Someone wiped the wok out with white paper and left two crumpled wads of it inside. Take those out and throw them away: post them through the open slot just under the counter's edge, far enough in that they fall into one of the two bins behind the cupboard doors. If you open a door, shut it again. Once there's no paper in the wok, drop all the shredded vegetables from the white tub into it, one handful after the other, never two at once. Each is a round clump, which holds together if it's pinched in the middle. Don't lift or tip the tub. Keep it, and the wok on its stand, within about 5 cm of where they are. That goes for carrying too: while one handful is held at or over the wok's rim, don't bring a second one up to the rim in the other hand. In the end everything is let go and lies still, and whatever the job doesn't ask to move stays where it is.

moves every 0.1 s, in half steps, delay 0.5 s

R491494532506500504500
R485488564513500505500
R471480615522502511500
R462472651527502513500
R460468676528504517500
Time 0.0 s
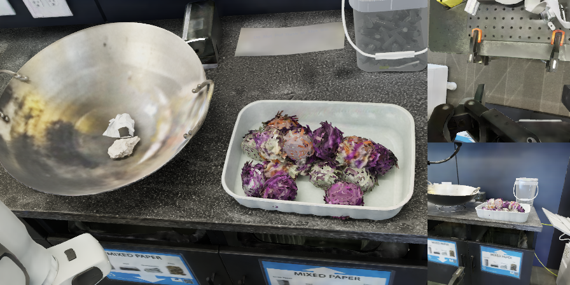C551 R437665284523593472404526508088e436556193

R458468688529506518500
R458468692529506518500
R456470695529508518500
R456470695529508518500
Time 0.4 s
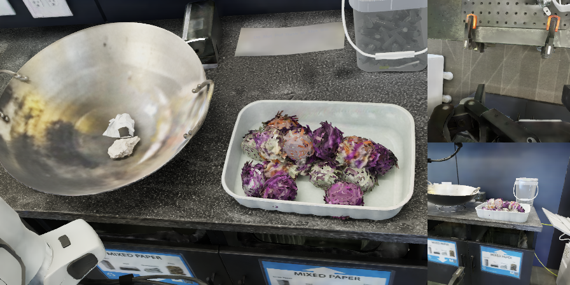C551 R434663293521596480403523509088e436556195

R456470695530506520500
R456470695530506520500
R457470697529506518500
R456468695531506518500
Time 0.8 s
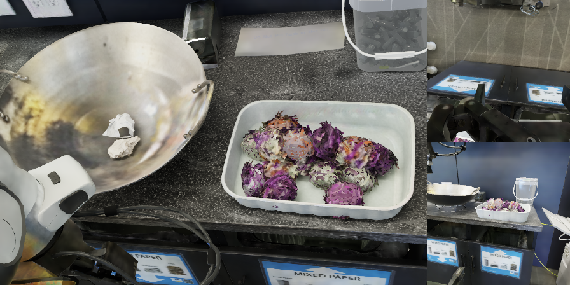C551 R428658318513599497402513512088e437552207

R458468694531504518500
R466474670528504515500
R473478645522504511500
R484486597514504507500
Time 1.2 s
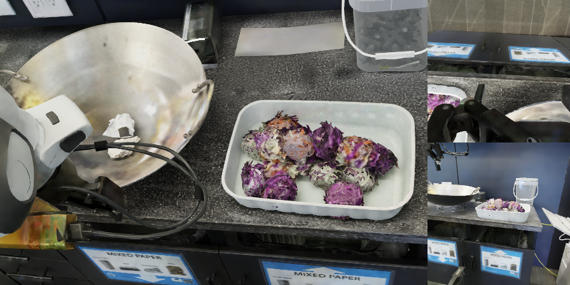C551 R421653345504599514401502514088e438551223

R491490562508502503500
R497490536
R500488522
R502488516
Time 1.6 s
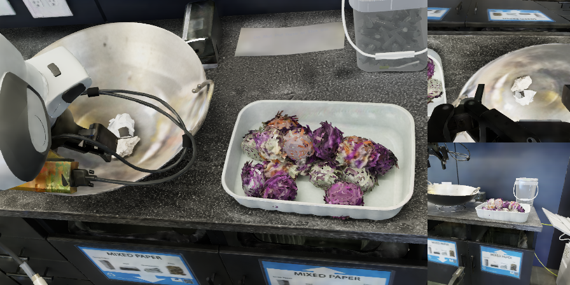C551 R415649370495596529402491515088e440552238

R502490514
R503494512
R502498510
R502500506
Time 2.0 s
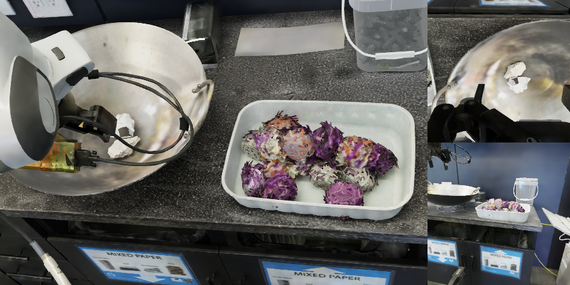C551 R413648378493595532402488515088e441554245

hold
hold
hold
hold
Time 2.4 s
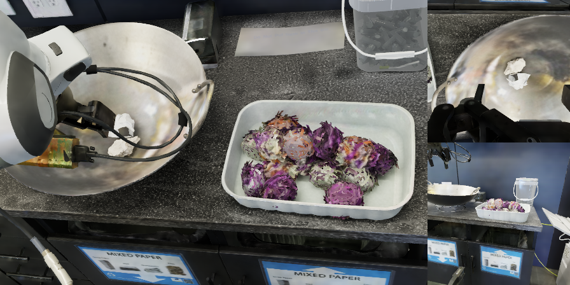C551 R413647379494594533402488515088e441554245

hold
R490516528
R480532556499502498500
R465562594500506494500
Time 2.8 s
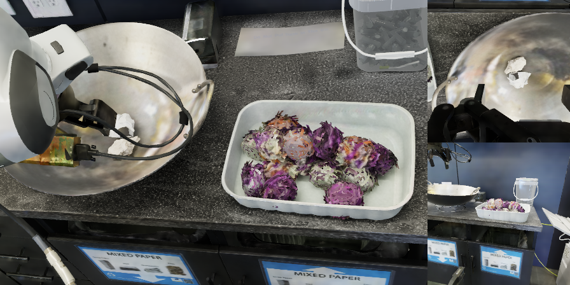C551 R414647380494594533402488515088e442554246

R454590625499508492500
R443612642497512488500
R441626652497514486500
R445630652496514484500
R451628650495514483500
R463610627497510486500
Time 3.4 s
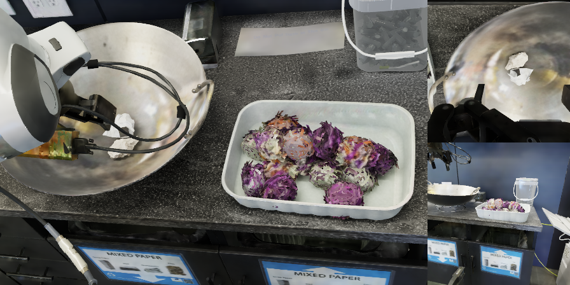C551 R412651386497594534402491517088e442558254

R472592606497508488500
R486556571498504490500
R493524542499502492500
R498500520497502493500
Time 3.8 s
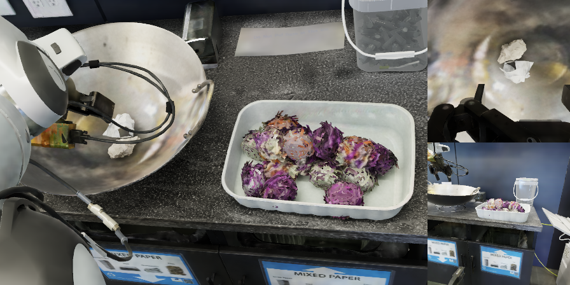C551 R404668406505594534403496523088e440571276

R498488505497500493500
R499488498497500493500
R498492494497500493500
R497496493498498494500
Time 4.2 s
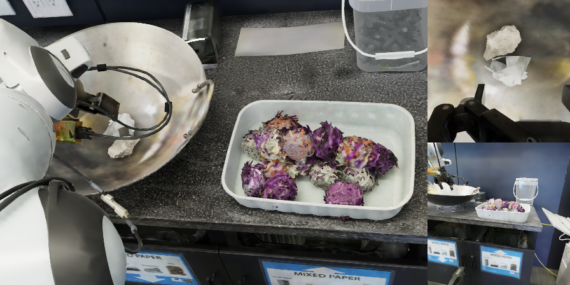C551 R400683420508594533404499527088e435588290

R498500494
R500502496
R505500496
R504500498
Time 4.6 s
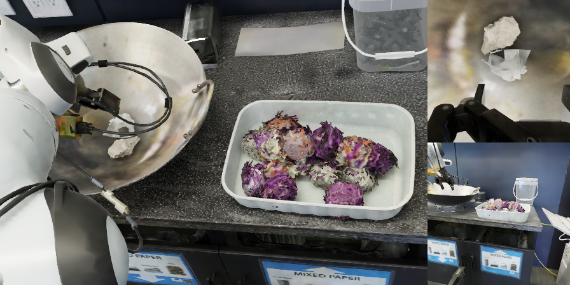C551 R400683422509594534404500527088e434591292

hold
hold
R498500496
R498500496
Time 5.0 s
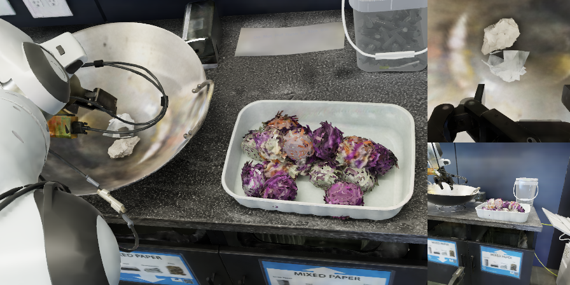C551 R400683422511594533404502527088e432591291

R498500496
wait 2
R509530507497502499500
R519560516496504500500
R527596528495506498500
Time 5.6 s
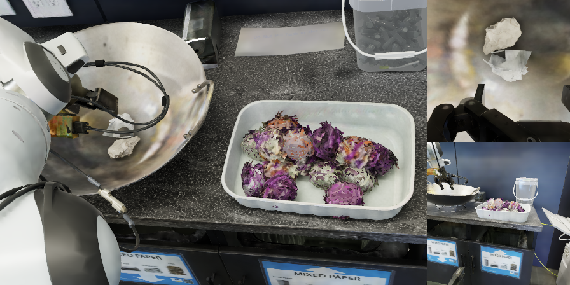C551 R400683422512594533404502527088e432591291

R527622541495506498500
R520620548
R512610551
R505588550
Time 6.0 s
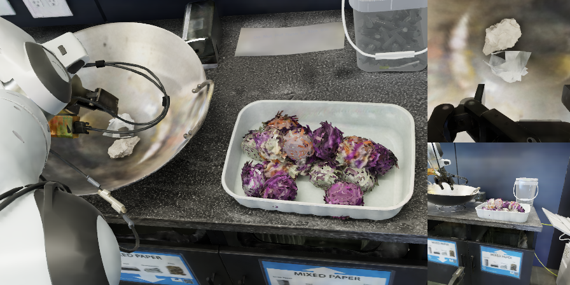C551 R400684422512594532404503527088e432592292

R502568547
R499542539
R496522532
R495510526
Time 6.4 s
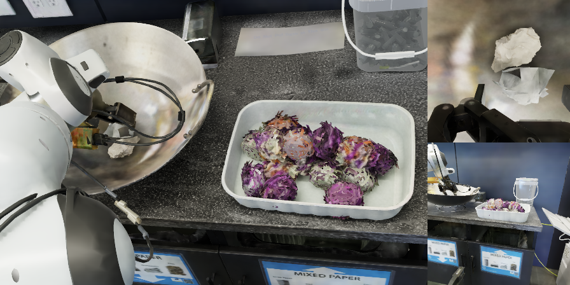C551 R405699423514595528405505529088e432601296

R495504519
R493504516
R495506513
R496508510502500499460
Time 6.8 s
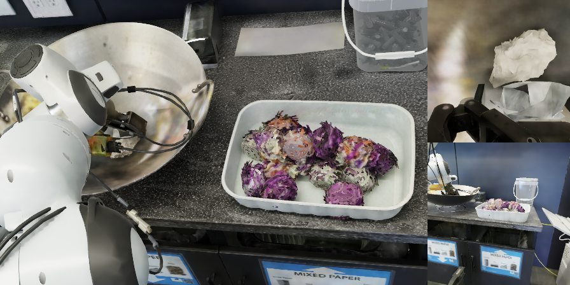C551 R406709427513595528405505529088e431611300

R499506507502500499460
R500504504502500499460
R501500502500500500460
R503498501500500500460
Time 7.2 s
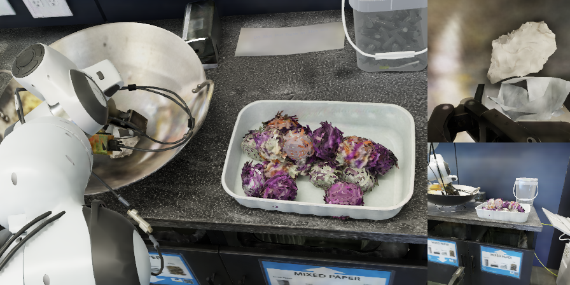C551 R406709429513595529405504529088e431613300

R502498499500500500460
R501500497500500500460
R501500497500500500460
hold
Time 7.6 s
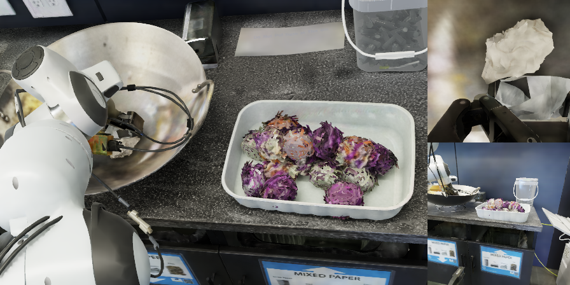C551 R405710430513595529405504529063e430615301

hold
R496468491504500498490
R493436483506500500490
R489384468512498497490
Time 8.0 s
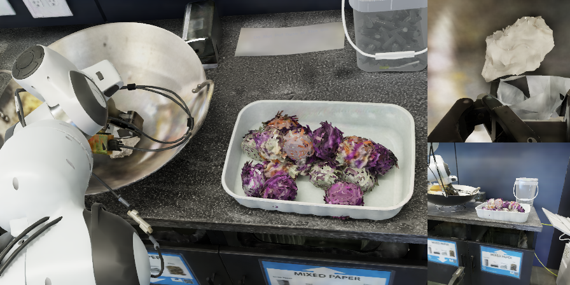C551 R406710430513595530405504529061e430614300

R487344451517500495490
R486322424521500494490
R486320398521502494490
R483338362523502493490
R481360337523502493490
R477394311523500493490
R473418291521500494490
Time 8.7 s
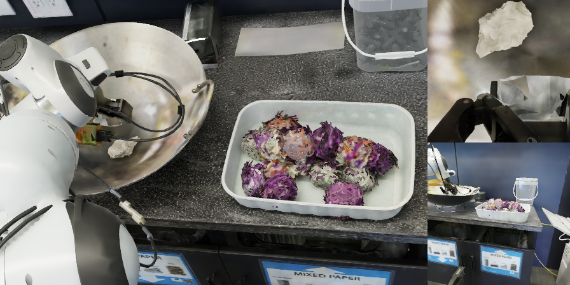C551 R402696431513592536404502528061e430604297

R469450277522500495490
R467470271521498498490
R465492272522498500490
R464504275522496500490
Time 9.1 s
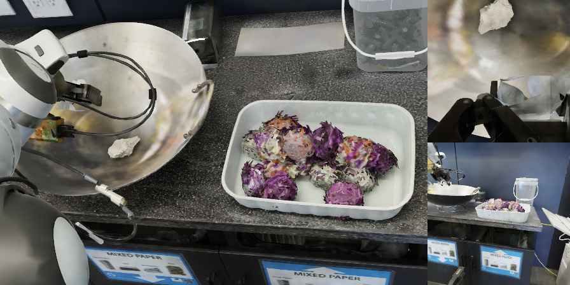C551 R397671420516586548404502528061e429581283

R466536289524496501490
R467562304526496500490
R480604344529494497490
R488634382533494495490
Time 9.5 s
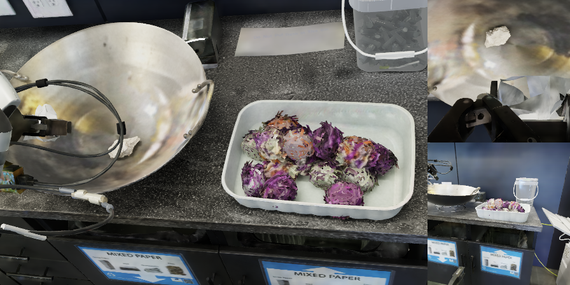C551 R390662395520579558404503528061e429564264

R496656432533494495490
R494672470529494497490
R490684497527492498490
R486690512525492498490
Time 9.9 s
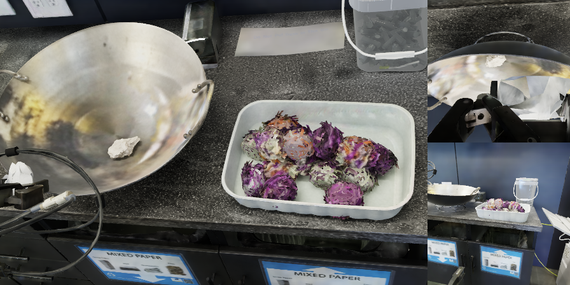C551 R383668368519571568404501526061e430557250

R478694520525490498490
R473696524526490500490
R472698531526490500490e473680656
R474700537525490503490
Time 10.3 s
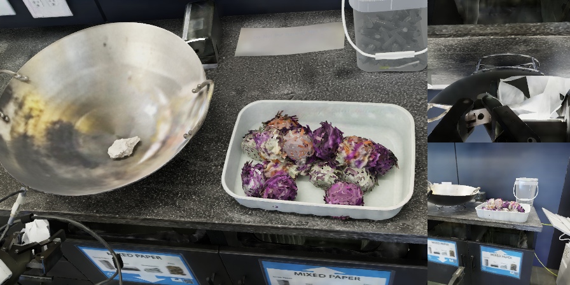C551 R384690357521558579403502525061e423561256

R484682556519492505490
R495658578514496507490
R494618597510498509490e554650586
R490586608508498510490e566624566
